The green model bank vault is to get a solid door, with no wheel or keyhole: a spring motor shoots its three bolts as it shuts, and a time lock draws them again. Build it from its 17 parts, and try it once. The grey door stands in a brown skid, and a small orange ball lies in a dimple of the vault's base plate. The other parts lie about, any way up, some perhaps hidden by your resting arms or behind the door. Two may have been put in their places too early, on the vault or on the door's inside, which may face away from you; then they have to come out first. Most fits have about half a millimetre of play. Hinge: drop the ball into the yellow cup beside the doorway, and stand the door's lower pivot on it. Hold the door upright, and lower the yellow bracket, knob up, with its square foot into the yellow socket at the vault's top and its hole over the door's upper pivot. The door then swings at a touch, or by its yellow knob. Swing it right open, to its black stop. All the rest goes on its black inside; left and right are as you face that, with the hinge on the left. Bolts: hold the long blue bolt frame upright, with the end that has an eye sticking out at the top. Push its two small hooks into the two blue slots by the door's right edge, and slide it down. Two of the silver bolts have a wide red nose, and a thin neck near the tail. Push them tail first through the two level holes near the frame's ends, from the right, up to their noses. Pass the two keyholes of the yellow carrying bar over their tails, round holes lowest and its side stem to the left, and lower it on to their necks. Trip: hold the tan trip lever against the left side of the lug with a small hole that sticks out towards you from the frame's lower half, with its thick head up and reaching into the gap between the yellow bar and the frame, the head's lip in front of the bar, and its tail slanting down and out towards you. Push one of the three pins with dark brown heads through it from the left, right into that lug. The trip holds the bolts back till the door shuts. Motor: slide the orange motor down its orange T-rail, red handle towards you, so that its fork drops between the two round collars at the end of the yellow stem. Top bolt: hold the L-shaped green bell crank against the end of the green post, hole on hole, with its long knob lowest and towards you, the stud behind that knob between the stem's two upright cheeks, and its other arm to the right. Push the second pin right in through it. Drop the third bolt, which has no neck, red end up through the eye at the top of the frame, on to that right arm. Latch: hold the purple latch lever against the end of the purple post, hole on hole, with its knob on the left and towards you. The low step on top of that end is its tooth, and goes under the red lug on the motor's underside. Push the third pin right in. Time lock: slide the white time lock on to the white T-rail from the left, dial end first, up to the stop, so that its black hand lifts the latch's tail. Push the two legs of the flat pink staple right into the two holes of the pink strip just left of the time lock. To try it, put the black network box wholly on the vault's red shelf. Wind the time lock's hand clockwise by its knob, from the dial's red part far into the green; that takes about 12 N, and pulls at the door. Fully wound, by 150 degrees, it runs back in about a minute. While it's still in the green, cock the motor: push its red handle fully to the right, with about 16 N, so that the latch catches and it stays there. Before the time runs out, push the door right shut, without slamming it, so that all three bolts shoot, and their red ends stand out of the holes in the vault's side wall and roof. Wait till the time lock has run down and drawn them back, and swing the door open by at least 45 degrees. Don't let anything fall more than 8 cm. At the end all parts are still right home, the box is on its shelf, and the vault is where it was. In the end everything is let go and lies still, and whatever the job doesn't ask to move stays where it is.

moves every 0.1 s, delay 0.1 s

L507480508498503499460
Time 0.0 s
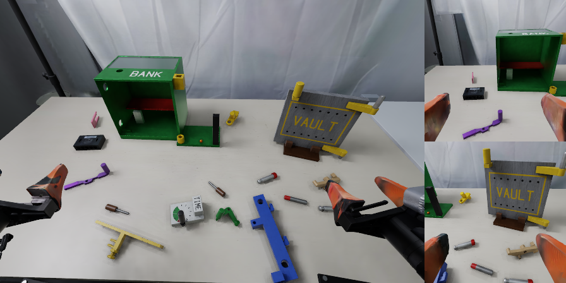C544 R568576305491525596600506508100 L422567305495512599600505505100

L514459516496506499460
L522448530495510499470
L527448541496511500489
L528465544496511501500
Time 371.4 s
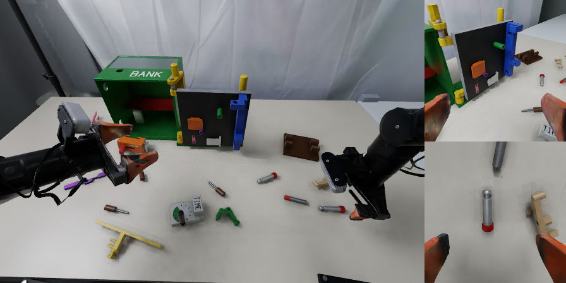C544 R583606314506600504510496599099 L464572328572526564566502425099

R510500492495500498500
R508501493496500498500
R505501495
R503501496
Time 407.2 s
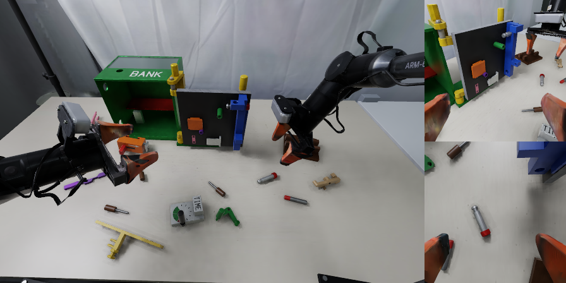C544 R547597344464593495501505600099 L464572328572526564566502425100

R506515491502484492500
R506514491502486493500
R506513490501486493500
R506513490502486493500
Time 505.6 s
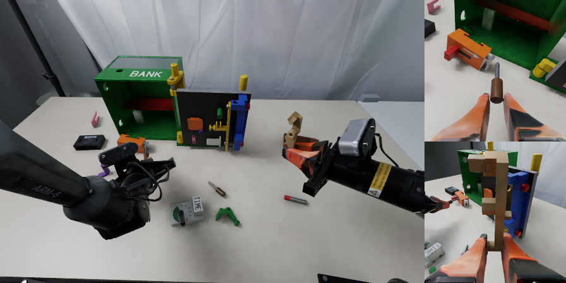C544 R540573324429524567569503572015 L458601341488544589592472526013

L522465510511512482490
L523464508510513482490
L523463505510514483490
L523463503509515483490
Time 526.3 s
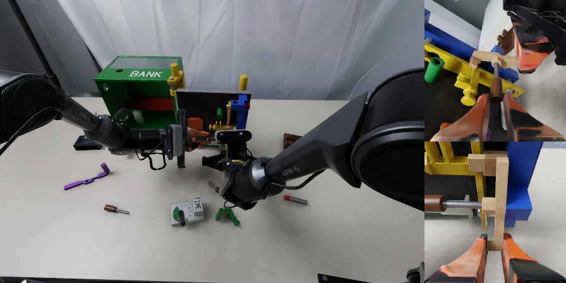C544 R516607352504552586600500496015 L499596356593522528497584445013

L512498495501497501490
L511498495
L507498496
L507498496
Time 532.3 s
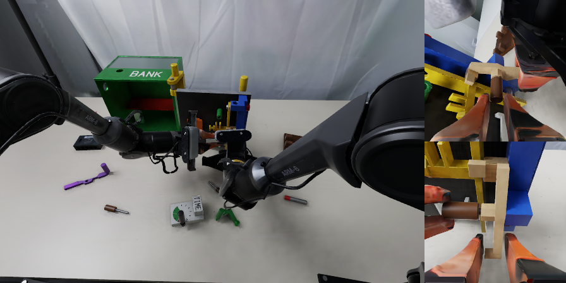C544 R516607352504551586600499496024 L507596354590527534496583445013

L502496500
L502496500
L502497499
L501497500
L501497500
L501496499
L501497499
L502497499
L501496499
L501496499
L501497499
L501497499
L501496499
L501496499
L501497499
L501497499
R499499497 L501496499
R499497493 L502496499
R498496491 L502497499
R498495490 L501497499
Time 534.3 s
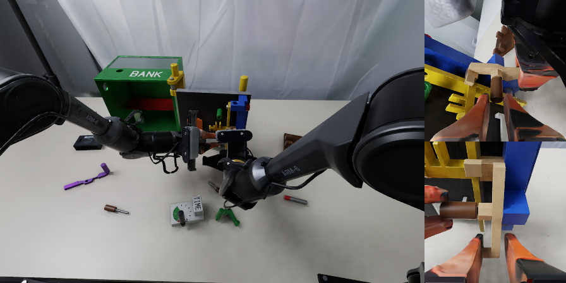C544 R516607351504552585600501495024 L507596354590527535496583445013

R504498488 L501496499
R510501486 L501496499
R514504484 L501497499
R515503485 L501497499
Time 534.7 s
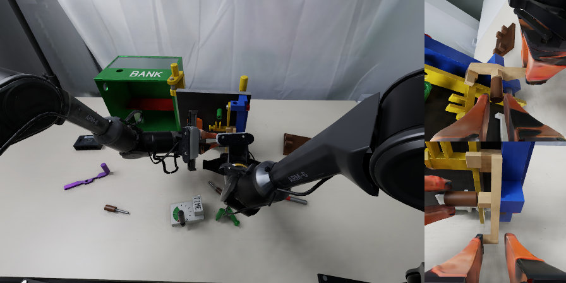C544 R517607347503552585600500497024 L507596354590527535496583445013

R516503484 L501496499
R518503483 L501496500
R518502484 L501497500
R509499491 L501497500
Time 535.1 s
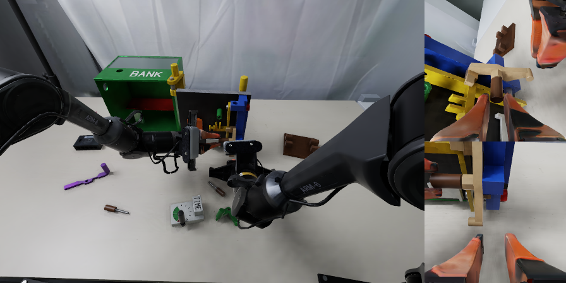C544 R522608342504553585600499496024 L507596354590527535496583445013

R505497492 L501496499
R505497492 L501496499
R505498492 L501497499
R506498491 L501497500
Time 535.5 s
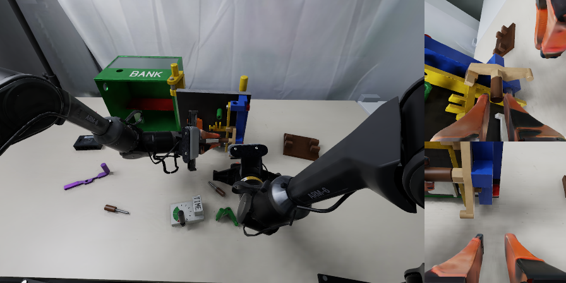C544 R524608340504553585600500495024 L507596354590527535496583445013

R506498491 L501497500
R505497493 L501496500
R503497496 L501496500
R502497498 L501496499
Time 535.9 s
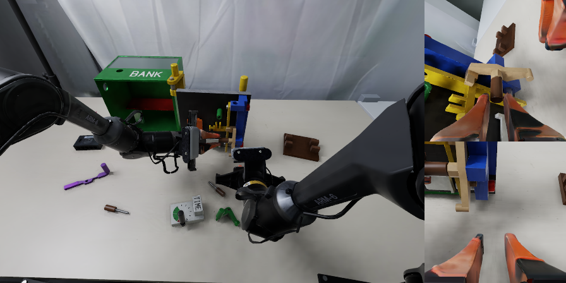C544 R525608338504553585600500495024 L507596354590527535496583445013

R502498498 L501497499
R502498498 L501497500
R501498498 L501496500
R501498499 L501496500
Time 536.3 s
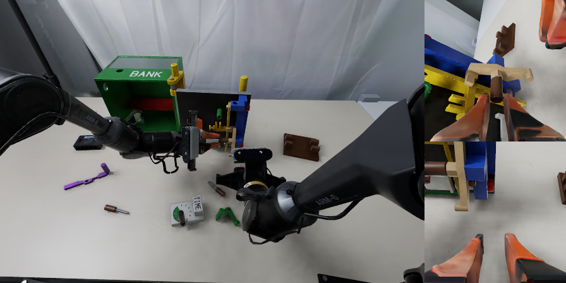C544 R525608338504553585600500495024 L507596354590527535496583445013

R501497499 L501497499
R501497499 L501497499
R501498499 L501496500
R501498499 L501497500
R501498499 L501497499
R500498498 L501496499
R500498498 L501496499
R500498499 L501497499
R501498499 L501497499
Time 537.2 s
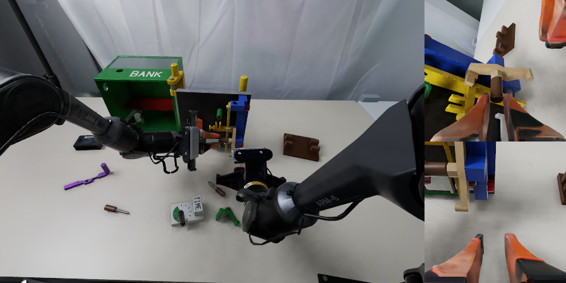C544 R525608337504552585600500495024 L507596354590527535496583445013

L501497499
L501497500
L499498501
L497501503501500500490
L498501502
L498500502
L498500501
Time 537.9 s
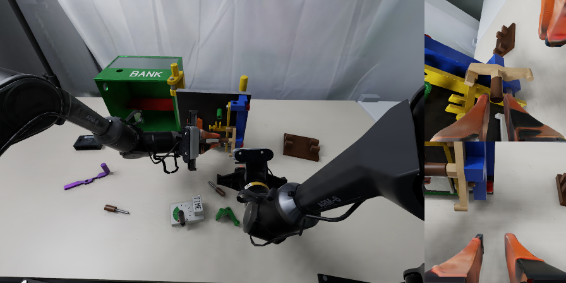C544 R526608337504552586600499495024 L507596354590527535496583445013

L498500501
L501500500
L504500499
L500501500
L496500502
L493500502
L494500502
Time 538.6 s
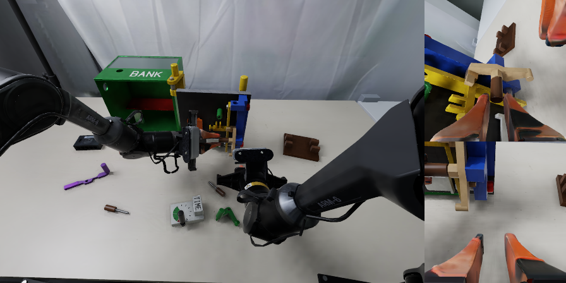C544 R526608337504551586600499496024 L507596354590527535497583445013

L497499499
L500498497501502499490
L502497496501503499490
L502497496
L501497497
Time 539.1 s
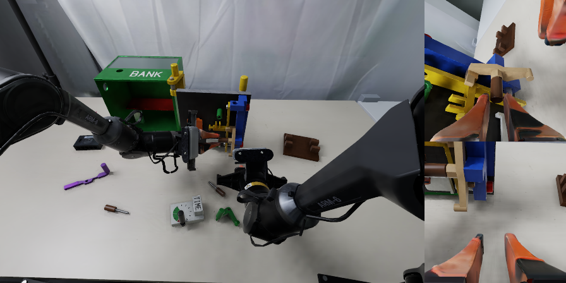C544 R526608337504551586600499496024 L506596354590527534496584445013

L501497497
L501497497
L501498497
L501498497
L501497497
L501497497
L501497497
L501498497
L501498497
L501498498
L501498498
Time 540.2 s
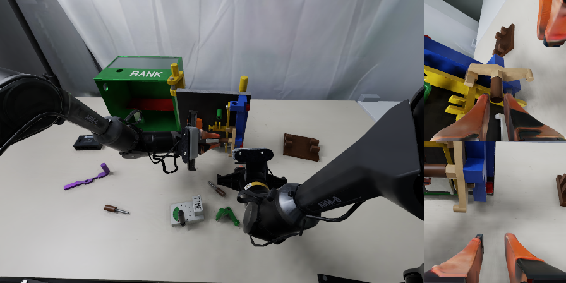C544 R526608337504551586600499496024 L507596354590527534496584445013

L500498498
L500498498
L500499499500501499514
L500500500500500500511
L500500500500500500508
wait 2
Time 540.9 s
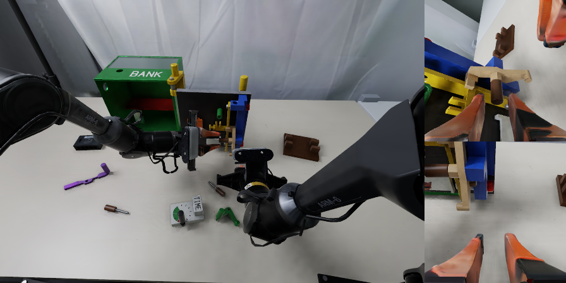C544 R526608337504551586600499496024 L507596354591526533496584446023

hold
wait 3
L490498498
L480496495
L470490489499497500540
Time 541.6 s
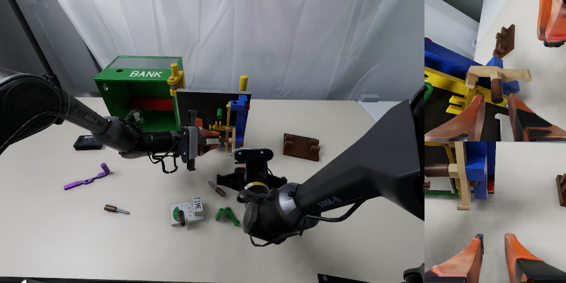C544 R526608337504551586600499496024 L505596354590526534496584446023

L465485484499495500540
L467483482499495499540
L468484490498489499540
L469485497496484499530
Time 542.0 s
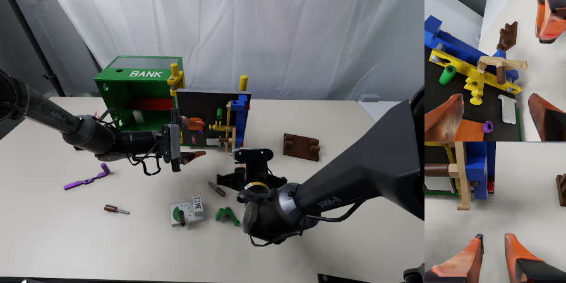C544 R526608337504551586600499496024 L494590349588527540501583444087

L468489505494479499513
L465493512492476499500
L463499514491476499500
L462501515490476499500
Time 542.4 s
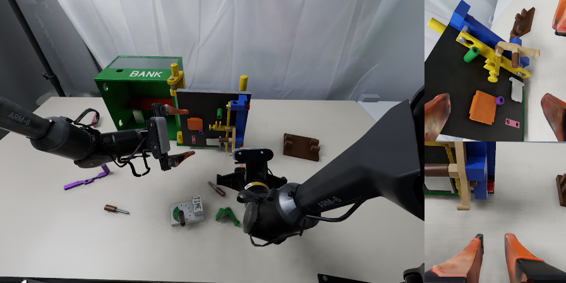C544 R526608337504551586600499496024 L484585351577528558516579441099

L461504514490476498500
L460505512489476497500
L460507510489476497500
L459508509489476496500
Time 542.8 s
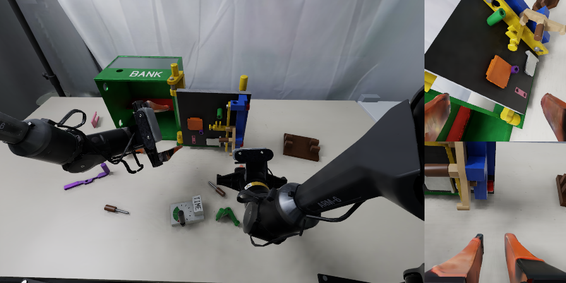C544 R526608337504551586600499496024 L474585355563532571531573439099

L459509507488476496500
L460511506488477495500
L460512503488477494500
L461513501488477494500
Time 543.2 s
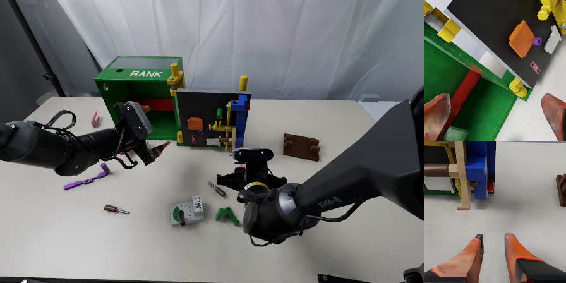C544 R526608337504551586600499496024 L461587358544538582552563443099

L462514499487478494500
L462515498487478493500
L464517495487478492500
L465517493487479492500
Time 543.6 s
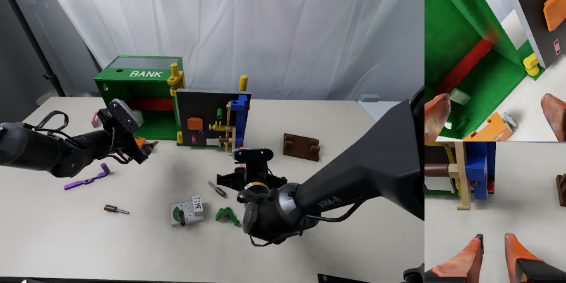C544 R526608337504551586600499496024 L450591358527546585570552450099

L467518492487479491500
L468519491487479491500
L471520489487479490500
L473520488488480490500
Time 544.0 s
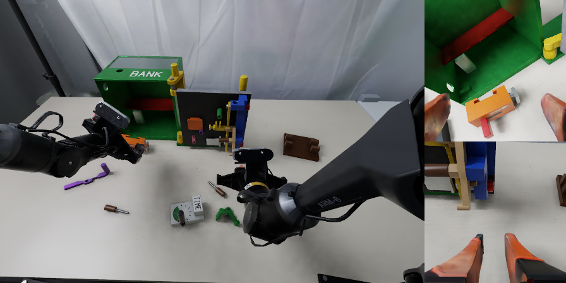C544 R526608337504551586600499496024 L440595357512554583585538463099

L481515490491486493500
L484514491492488494500
L485514491492489494500
L485514491491488494500
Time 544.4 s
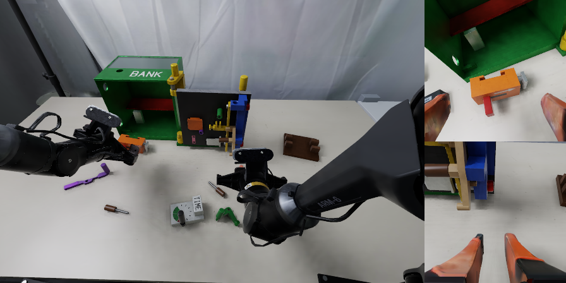C544 R526608337504551586600499496024 L435599355505560580591529472099

L489512492493491495500
L492511493494493496500
L493510495495494496500
L492511495494493496500
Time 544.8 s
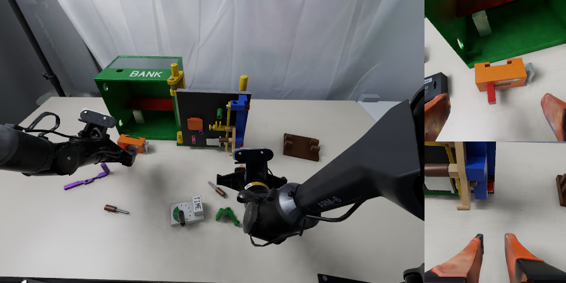C544 R526608337504551586600499496024 L432601353501564577596522480099

L492512495494493496500
L492513495494493496500
L493511495495494496500
L496509496496496498500
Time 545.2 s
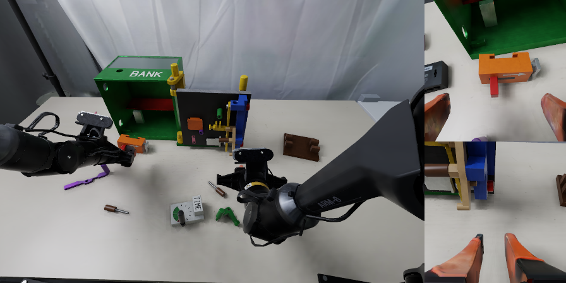C544 R526608337504551586600499496024 L430603352499567574598517487099

L497506497497498499500
L498506498497499500500
L499505498
L499505498
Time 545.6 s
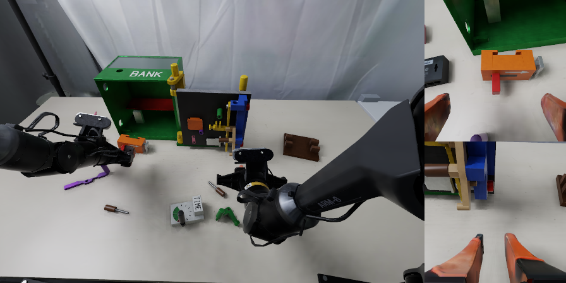C544 R526608337504551586600499496024 L430604351498568573598515489099

L499505498
L499505498
L499505498
L499505498
L499505498
L499505498
L499504499
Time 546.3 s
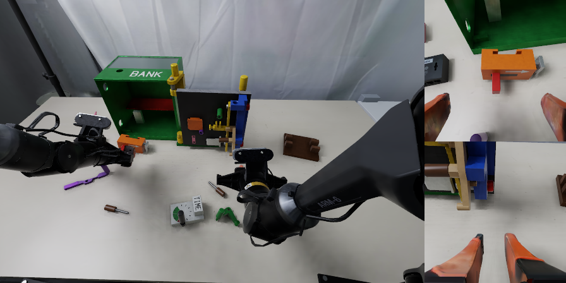C544 R526608337504551586600499496024 L430604351498569573598515489099

L499503499
L499503499
L499503499
L499503499
L499503499
L499503499
L499502499
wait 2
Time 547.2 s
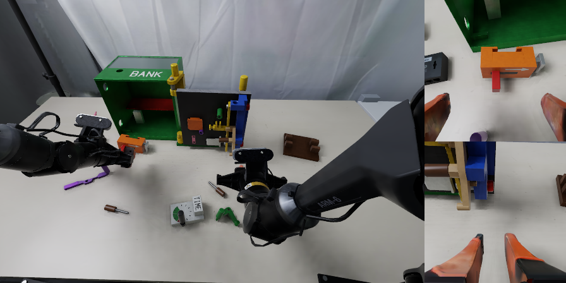C544 R526608337504551586600499496024 L430605351498570572598515489099

hold
hold
L500507507500500500460
L500513514500499500460
L500510513501500500460
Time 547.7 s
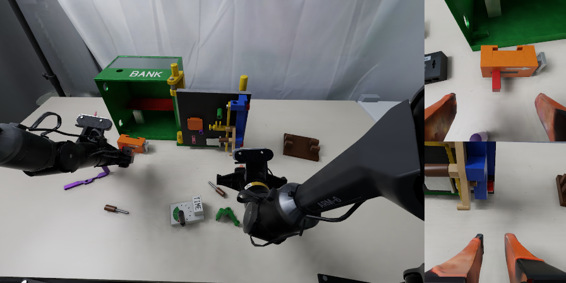C544 R526608337504551586600499496024 L429607352497571571598515488076

L500507514503499500461
L500506514503499500474
L501507515503500500490
L501503511
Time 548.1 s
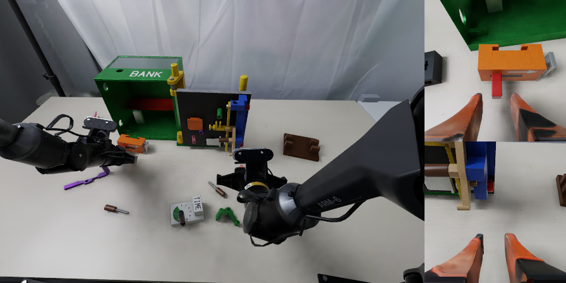C544 R526608337504551586600499496024 L429611355496571570598516489028

L501502510
L501502509
L501502510
L501502509
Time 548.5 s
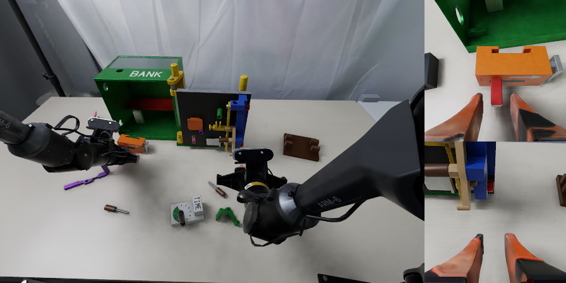C544 R526608337504551586600499496024 L429614358496571570598516489027

L500502509
L500502509502499500500
L501500507
L501498505
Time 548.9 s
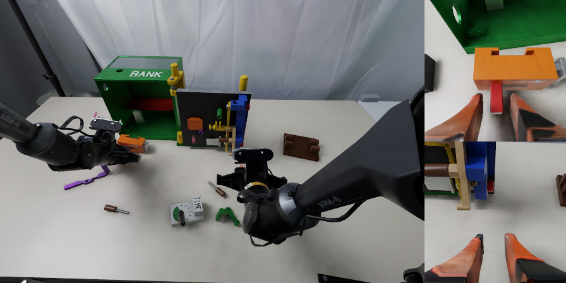C544 R526608337504551586600499496024 L429615360496571570598516489027

L501497503
L501497503
L501497503
L501497503
L502498502
L502498502
L501498502
L501497502
L501497502
L502497502
L502497502
L502497502
L502496502
L504495503
L504496503
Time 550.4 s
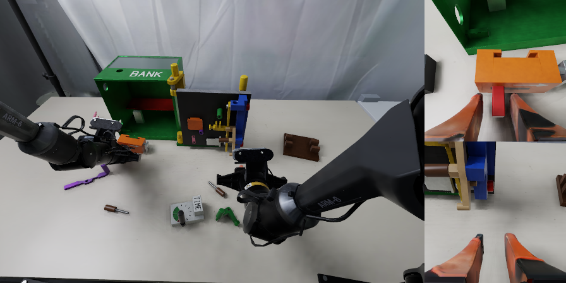C544 R526608337504551586600499496024 L429615360496571571598516491027

L503496502
L502496502
L502497502
L502497501
L502497501
L502497502
L502497502
L502497501
L502497501
L502497501
L502497501
L502497501
L502497501502501500473
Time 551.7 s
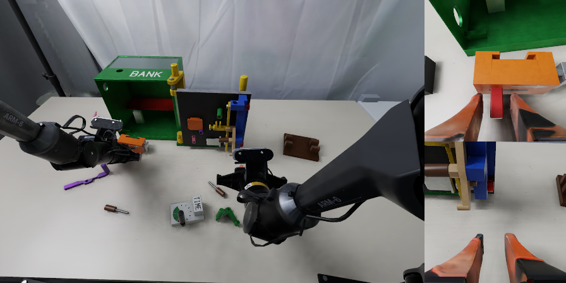C544 R526608337504551586600499496024 L429615361496570571598516490027

L501497501502501500473
L501497501501501500488
L501498501501501500489
L501498500501501500489
